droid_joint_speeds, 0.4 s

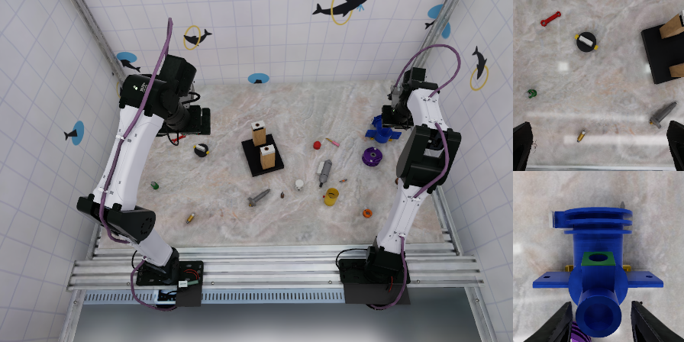R joints -14 126 109 -57 -2 -7, 478 -429 91, 28 -5 -96, -13 -99 1, 41. L joints -22 95 120 -94 -9 -20, 312 211 320, 39 2 -92, 2 -100 -1, 93. Camera -174 2 945, 49 4 -87, 0 -100 -4

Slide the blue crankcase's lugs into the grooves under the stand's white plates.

[0.00, 0.00, -0.02, 0.03, 0.00, 0.00, 0.57, 0.00, 0.00, 0.00, 0.00, 0.00, 0.00, 0.00]
